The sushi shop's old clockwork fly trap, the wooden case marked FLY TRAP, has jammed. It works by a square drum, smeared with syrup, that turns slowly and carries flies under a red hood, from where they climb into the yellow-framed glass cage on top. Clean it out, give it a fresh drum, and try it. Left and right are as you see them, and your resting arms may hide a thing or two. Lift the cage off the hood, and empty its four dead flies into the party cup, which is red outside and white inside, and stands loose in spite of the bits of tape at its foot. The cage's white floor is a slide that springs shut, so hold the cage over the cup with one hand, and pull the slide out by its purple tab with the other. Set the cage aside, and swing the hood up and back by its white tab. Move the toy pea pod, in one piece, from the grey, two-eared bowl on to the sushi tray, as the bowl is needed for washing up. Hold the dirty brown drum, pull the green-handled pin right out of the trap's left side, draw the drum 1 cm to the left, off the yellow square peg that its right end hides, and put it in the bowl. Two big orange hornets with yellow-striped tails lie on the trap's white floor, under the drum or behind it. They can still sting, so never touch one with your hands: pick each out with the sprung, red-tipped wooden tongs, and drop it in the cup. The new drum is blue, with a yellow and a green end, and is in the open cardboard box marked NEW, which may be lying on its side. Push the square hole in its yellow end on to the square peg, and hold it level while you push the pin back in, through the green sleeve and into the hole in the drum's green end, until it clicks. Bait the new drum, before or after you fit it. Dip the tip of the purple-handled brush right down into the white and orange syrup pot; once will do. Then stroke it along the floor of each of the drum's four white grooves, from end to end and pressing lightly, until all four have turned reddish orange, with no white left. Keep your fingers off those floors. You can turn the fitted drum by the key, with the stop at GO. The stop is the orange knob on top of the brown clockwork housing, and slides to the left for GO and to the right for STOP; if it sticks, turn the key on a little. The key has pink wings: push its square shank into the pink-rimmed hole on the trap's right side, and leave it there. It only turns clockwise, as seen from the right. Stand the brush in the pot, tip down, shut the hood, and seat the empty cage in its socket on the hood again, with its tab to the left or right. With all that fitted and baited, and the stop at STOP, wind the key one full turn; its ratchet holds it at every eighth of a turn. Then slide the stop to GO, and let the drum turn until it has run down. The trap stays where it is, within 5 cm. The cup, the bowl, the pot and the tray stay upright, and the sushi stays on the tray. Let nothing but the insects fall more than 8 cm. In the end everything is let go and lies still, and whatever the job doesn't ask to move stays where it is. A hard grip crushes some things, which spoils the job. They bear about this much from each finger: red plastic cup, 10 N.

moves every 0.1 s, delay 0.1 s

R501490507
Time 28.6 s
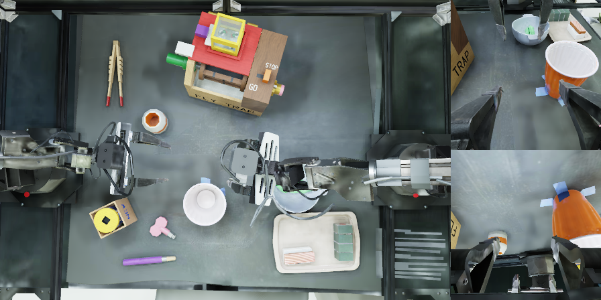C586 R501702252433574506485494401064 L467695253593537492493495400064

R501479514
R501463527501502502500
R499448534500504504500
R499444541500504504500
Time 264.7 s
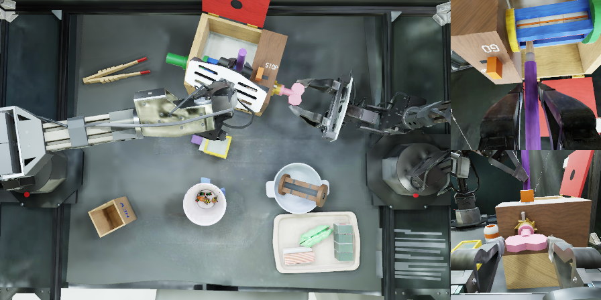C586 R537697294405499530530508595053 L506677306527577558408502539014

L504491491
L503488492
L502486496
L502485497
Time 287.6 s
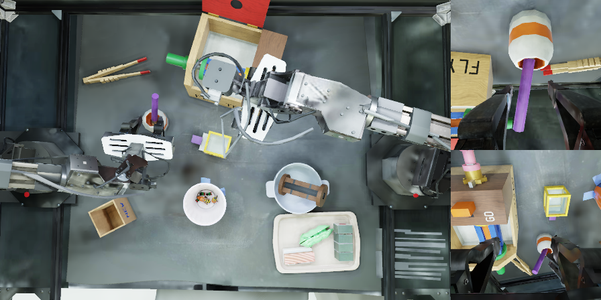C586 R506677282468595509469498405064 L453707282508576564400505507039

R494529474502499504500 L499483487
R494531475502499505500 L501479481
R494534475501498504500 L501475475
R495536478501498503500 L501474472
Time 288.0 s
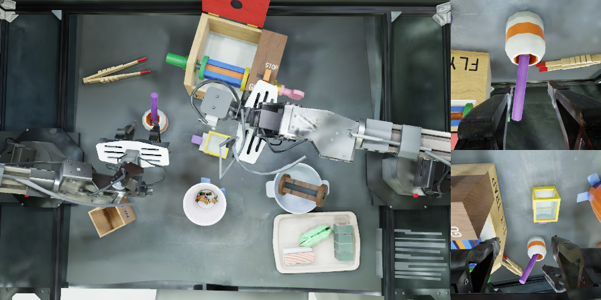C586 R503687274464593510468498405064 L452702277507576564400504506039

R496539480501498502500 L502472474499500495500
R497543479501498502500 L503470478497499491500
R497541481 L503470481497499489500
R498541482501498501500 L504472491496498485500
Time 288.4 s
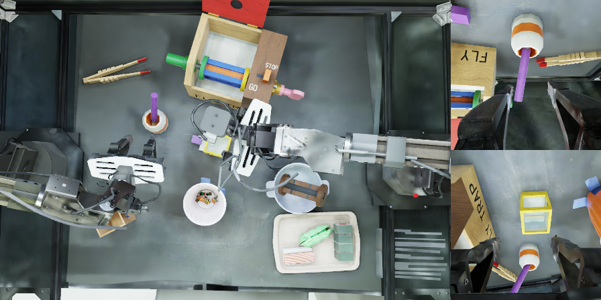C586 R500699268460591511469498405064 L451694269511576564401509506039

R499540484 L506472499494497480500
R500527488 L506472507493496477500
R502515492 L505475511493496477500
R503507495 L505476513494496478500
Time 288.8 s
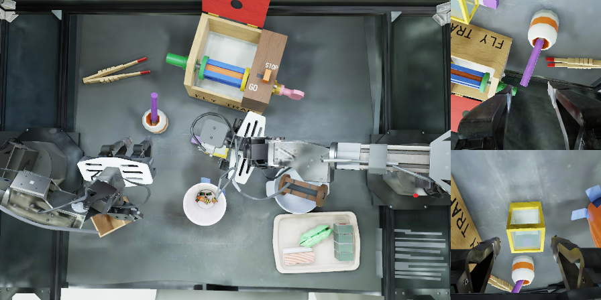C586 R498710265459590511469498405064 L453684268528576558406535500039

R504506496 L505477513494496478500
R504505496 L505477514494495478500
R504505496 L505477514494495478500
R503503496 L505477515494495478500
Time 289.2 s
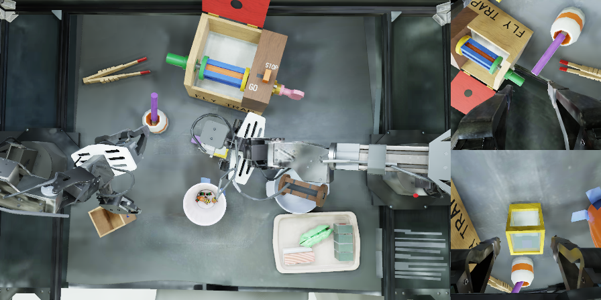C586 R499710264459590511469498405064 L454678272543572554417555493039

R501501497 L506478515494495478500
R501501499 L506477516495494478500
L506476516495494479500
L506476517495494479500
